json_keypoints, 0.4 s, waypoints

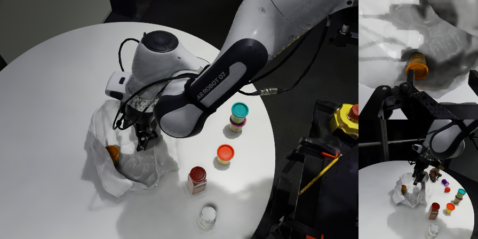R 658 91 146, 19 21 -96, -81 59 -3, 71. Camera 391 425 972, 18 -46 -87, -93 -37 0
{"arm": {"points": [635.8, 66.3, 261.0, 695.3, 64.6, 147.3, 621.6, 118.0, 144.5]}}

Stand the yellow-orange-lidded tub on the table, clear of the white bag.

{"arm": {"points": [666.5, 55.1, 240.9, 731.4, 65.6, 130.8, 659.2, 120.3, 130.7]}}
